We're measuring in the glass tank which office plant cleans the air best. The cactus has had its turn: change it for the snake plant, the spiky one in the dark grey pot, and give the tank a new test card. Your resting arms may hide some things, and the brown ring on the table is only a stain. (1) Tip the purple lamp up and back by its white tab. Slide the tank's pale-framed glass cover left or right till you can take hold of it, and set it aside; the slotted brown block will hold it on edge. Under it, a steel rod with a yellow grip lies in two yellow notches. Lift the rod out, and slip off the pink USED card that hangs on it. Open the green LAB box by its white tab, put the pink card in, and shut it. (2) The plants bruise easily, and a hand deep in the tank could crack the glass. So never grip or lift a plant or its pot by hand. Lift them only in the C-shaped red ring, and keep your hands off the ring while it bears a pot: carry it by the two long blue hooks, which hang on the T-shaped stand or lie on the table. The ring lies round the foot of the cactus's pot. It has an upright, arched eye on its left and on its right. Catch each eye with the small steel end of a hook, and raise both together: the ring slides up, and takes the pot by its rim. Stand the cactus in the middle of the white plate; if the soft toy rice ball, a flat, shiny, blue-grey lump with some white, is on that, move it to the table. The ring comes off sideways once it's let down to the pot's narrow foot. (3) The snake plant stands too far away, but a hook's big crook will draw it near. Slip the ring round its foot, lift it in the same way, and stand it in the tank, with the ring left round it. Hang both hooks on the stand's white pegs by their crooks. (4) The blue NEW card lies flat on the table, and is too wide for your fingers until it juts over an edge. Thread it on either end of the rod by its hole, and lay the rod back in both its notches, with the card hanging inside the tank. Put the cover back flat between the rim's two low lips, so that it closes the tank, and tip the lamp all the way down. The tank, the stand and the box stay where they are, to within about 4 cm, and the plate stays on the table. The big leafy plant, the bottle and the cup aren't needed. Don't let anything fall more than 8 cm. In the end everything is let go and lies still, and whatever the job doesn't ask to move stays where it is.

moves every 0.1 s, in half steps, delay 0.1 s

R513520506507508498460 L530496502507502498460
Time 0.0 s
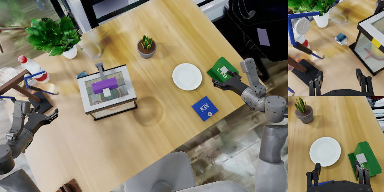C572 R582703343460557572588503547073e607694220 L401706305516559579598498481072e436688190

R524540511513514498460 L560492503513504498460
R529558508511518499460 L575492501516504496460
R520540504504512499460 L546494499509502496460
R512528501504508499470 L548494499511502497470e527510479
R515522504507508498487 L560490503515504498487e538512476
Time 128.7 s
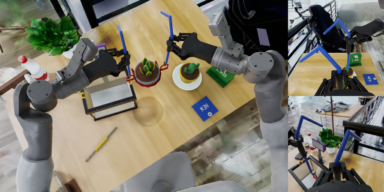C572 R518637344414519548549501587016e615674265 L486637330577521560562500421016e420666226

R430490484 L430490490
R435496481e465500519 L431496493
R435496481e468498518 L432500489
R430496482 L429500488
R435496481 L432500491
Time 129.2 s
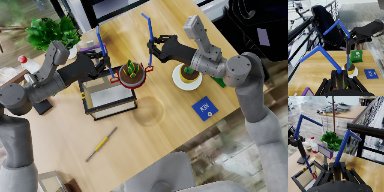C572 R502636341415519548549500587016e605675269 L471635327577520560561501421016e414662219

R434500483 L432500491
R430502484 L429500488
R436502484e465494515 L434500491
R448510487e479496509 L445512490
R456518487 L455520491
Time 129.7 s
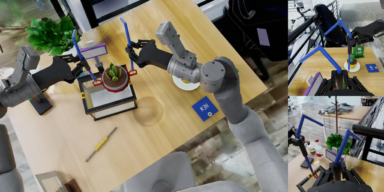C572 R487636337414519548549500587016e595676272 L455636324577520560562501421016e410658213

R460522487 L459524492
R473516492 L473514494
R479516494 L478514496
R483518495e504498501 L482514497e490484483
R485520494e508498502 L482514497e488480482
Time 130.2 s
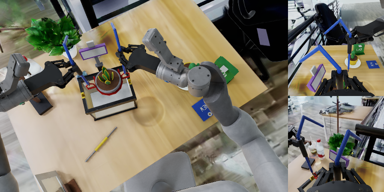C572 R480641336414519548549500587016e591677271 L448641322577520561562501421016e409657209

R488514492 L487514496
R490510497 L488512499
R490510497 L488510499
R490512497 L488508499
R490512497 L488508499e493484490
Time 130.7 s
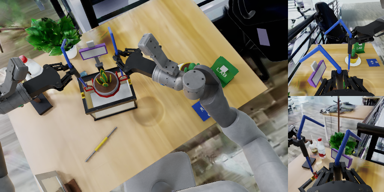C572 R477644334414519548548500588016e592677271 L446644321577520561562501421016e408655206

R492508498 L490504499e491480489
R494504498e505494505 L494502500
Re507494506 L496496501
L496494501
L498496501
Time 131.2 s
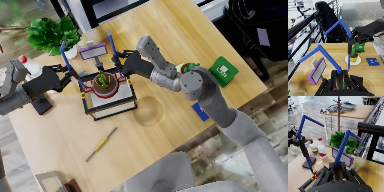C572 R476646334414519547548500588016e593677271 L445646321577521561562500421016e407653205

L498496501
L498496501
L498496501
L498496501
L498496501
L498496501
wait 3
R501528498 L499528498
R499556496 L499556496
R500582494 L501578496
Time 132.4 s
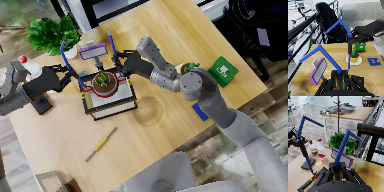C572 R476647334414518548549499587016e594678270 L444648321577520561562502422016e407654204

R501584496 L501578498
R501556496 L500554500
R501556498 L500554500
R502564501 L500566500
R502560499 L502556499
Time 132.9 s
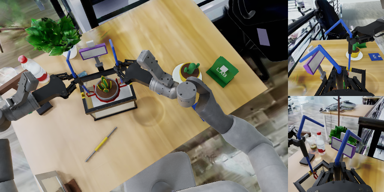C572 R476663334414517548548499587016e598681265 L444663321577520561562502422016e408657202

R501558498 L502556499e502504499
R501564498 L500566500e504508499
R501558496 L501556498
R501548496e497514480 L502546499
R502544501e497514480 L501544498
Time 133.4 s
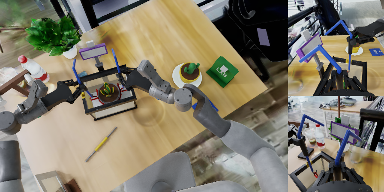C572 R476676334414518547548499588016e600684261 L444676321577520561562501422016e410660201

R502550501 L501552498
R502546499 L502546499
R501550498 L501550498
R501554498 L501554498
R501560496 L503558497
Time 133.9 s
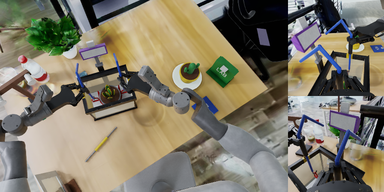C572 R476685334414517548548499587016e600686258 L444685321577520561562502422016e412663202

R501558496 L503558497e506508508
R501558496 L503556497e504506509
R499556496 L502552499
R499536496 L502530501
R499518496 L502514499
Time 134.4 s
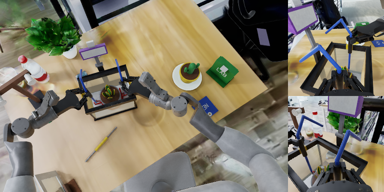C572 R476698334414518548549499587016e600687256 L444698321576520561562501422016e413666203

R502506484 L506504485
R508506471 L512504472
R510506463 L512506466
R510508463e513510470 L512506464
R507508477e505510476 L507506477
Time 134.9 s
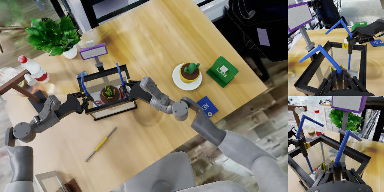C572 R477698329414518548549499587016e602688253 L446698316577520561562501422016e412665200

R503506490 L503506488
R501474496 L503476497
R499446496 L502448499
R500428500 L501434498
R502428501 L501434498
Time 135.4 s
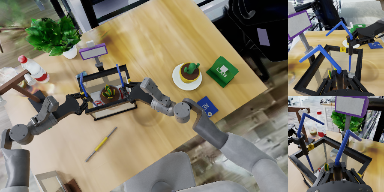C572 R478693327414519547548500588016e603688251 L446692314577520561562501422016e410661196

R502456501 L501464498
R502484501 L501490498
L502504499
L502504499
L502504499
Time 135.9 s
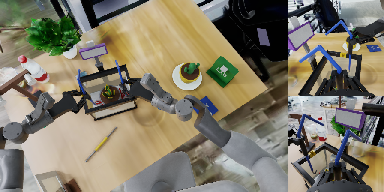C572 R478685327414518548548500588016e603688253 L446685314577520561562501422016e409657195

L502504499
L501504498
L501504498
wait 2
L501460498
L500416500
L487398517507492496490
L476402535513484491490
L468420545515478485490
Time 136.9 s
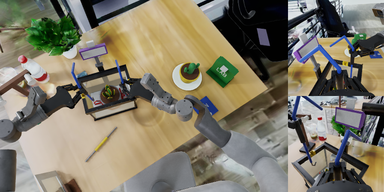C572 R478685327414519548548500588016e603688253 L446672315575518563564501423016e407653194

L462430552518474482490
L463446550517470484490
L465456544514468487490
L471474529510466493490e513526483
L473488521507464496490e515526475
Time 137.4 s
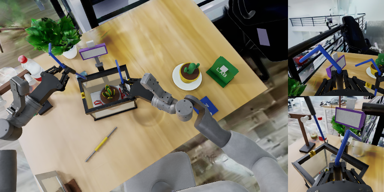C572 R478685327414519548548500588016e603688253 L435655329555499584584501445016e408656193

L478504512502464499490
L481512509501464502490
L482512505501466502490
L482512505502466501490
L481512507501464502490
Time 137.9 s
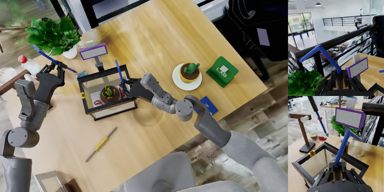C572 R478685327414519548548500588016e603688253 L427656333523497597597503477016e411661187

L483514508501464502490
L482518503502466501490
L479518502500466500490e528544510
L474520497498466501490e528544510
L471520492499466502490
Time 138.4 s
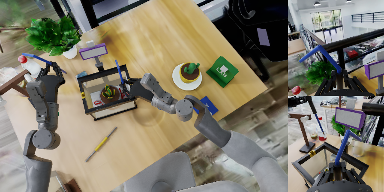C572 R478685327414519548548500588016e603688253 L419660334489497599599506511016e416669188

L465528486498466501490
L462534481496466499490
L459536476494466500490
L456540471494468500490
L476524483496482499490
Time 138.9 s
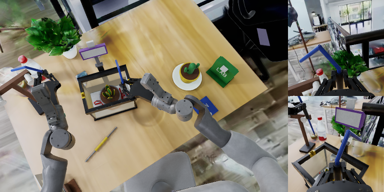C572 R478685327414519548548500588016e603688253 L407668328458500591590509542016e422676189

L474530480494484498490
L461538470494476500490
L466538474494480500490
L466540474492480500490
L456542466492476500490e525522499
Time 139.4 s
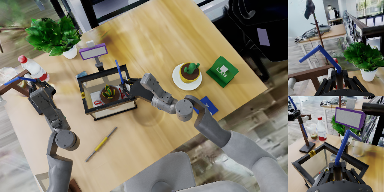C572 R478685327414519548548500588016e603688253 L399675322442504581581511557016e425680189

L465540471492480498490e525522499
L461540468492480498490
L454540464492476500490
L459540469492478500490
L461538470494478500490
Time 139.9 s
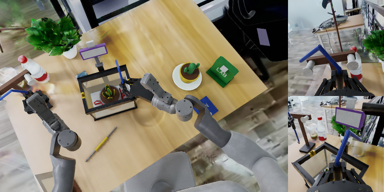C572 R478685327414519548548500588016e603688253 L388685313427509568568515572016e430684189

L459536469494478500490
L464536473494480500490
L479518486496490499490
L484516489496492499490
L481516486498490499490e519514507
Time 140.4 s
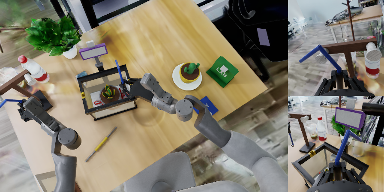C572 R478685327414519548548500588016e603688253 L380692307418512555557519580016e433686191

L481518486498490499490e523516509
L484516489498492499490
L488510492498492499490
L490508493498494499490
L491506495498496499490
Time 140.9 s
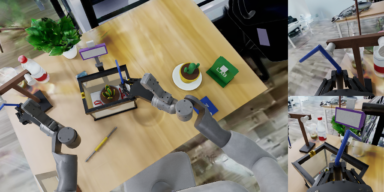C572 R478685327414519548548500588016e603688253 L376696304414513549550521584016e436688192

L490508493498494501490
L490508493e517510507
L493508496500496500490e517512505
L495508496
L498502499
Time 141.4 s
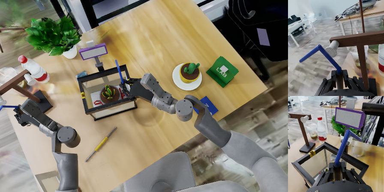C572 R478685327414519548548500588016e603688253 L374697302412514545547522585016e438690193

hold
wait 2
L485498516
L470500533501498496490
L466500540
L469500541
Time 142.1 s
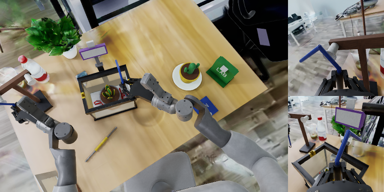C572 R478685327414519548548500588016e603688253 L369697306411514544546521586016e437689197

L482502526
L485500523
L482504526
L482500526
L489500516
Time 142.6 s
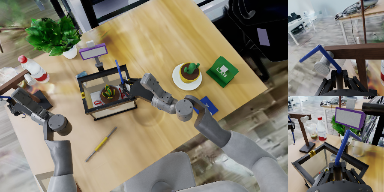C572 R478685327414519548548500588016e603688253 L364698312411515544546521586016e436689204

L496506507
L501514504
L501516502
L503516503
L501516502
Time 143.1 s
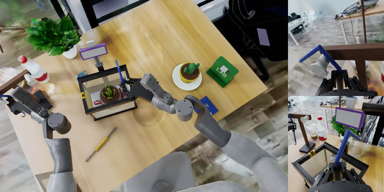C572 R478685327414519548548500588016e603688253 L363700314411515544546521586016e436688206

L503518503
L503516503
L503510503
L502506501
hold
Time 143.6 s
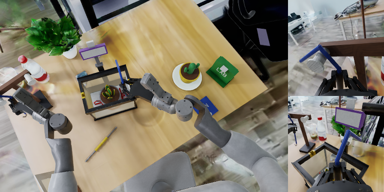C572 R478685327414519548548500588016e603688253 L363702314411515544546521586016e436689206

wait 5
L500502500500502500525
L500502500500502500525
L498500499500500500520
L500496500500500500505
hold
L498496499
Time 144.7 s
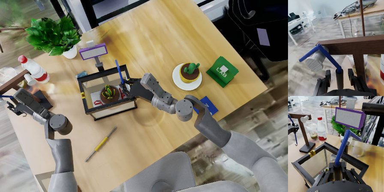C572 R478685327414519548548500588016e603688253 L363703314412515545547521586039e437689205

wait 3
R500470500 L522494488
R500440500 L549490474
R498422501 L558492473
R493422494503494503490 L562496474502512501500
R491422487505488504490 L566498473502522501500
R495430488508488502490 L554500472500522500500
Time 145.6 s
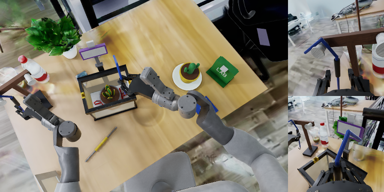C572 R478674326413519546547500588016e602686256 L374701309413515548550520584039e439690198

R491442479512482503490 L556500472502526499500
R487448465515474506490e511484520 L563502470504534499500e495474407
R491466474511480505490e507490512 L544504477502524501500e500480435
R495470474510480503490 L541504474502522501500
R495462461512472503490 L557498477504532501500
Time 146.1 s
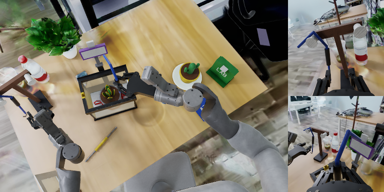C572 R475660319406512532531494595016e603683261 L388702303427514567568519571039e437686179

R496470472508480502490 L544504477500524500500
R506480464500482500490 L543504479500522500500
R510480443494472498490 L557498481504530499500
R511478455498478499490 L547504480502524501500
R510496463499480498490 L549504481502524501500
